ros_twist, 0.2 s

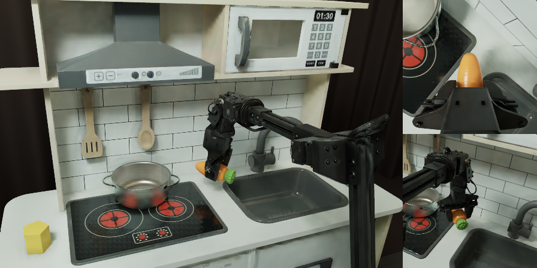R 399 -2 65, 22 -1 -98, 58 -80 14, 37. Camera -181 327 416, 83 -41 -38, -43 -90 4

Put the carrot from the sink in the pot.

twist: {linear: {x: 0.030, y: 0.132, z: 0.040}, angular: {x: -0.06, y: -0.16, z: 0.15}}
gripper: {position: 0.031}
